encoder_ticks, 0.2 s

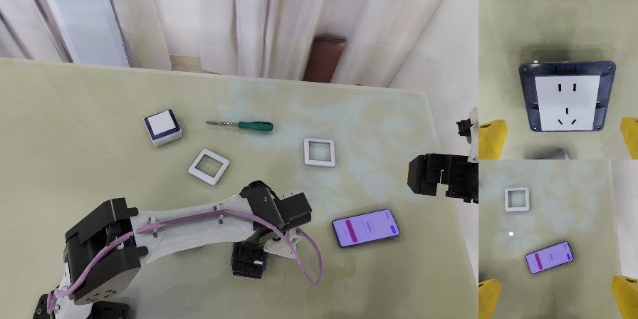R joints -13 76 99 -83 -5 -12, 274 -353 323, 49 -2 -87, 1 -100 3, 94. L joints -63 120 93 -64 0 29, 183 -41 58, 0 2 -100, -100 3 0, 94. Camera 10 -17 804, 47 3 -88, 11 -99 2
1905,2917,3169,1103,1989,1910,94,1335,3417,3111,1322,2044,2377,94

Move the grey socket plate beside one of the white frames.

1905,2917,3169,1103,1989,1910,94,1327,3437,3091,1358,2042,2376,94
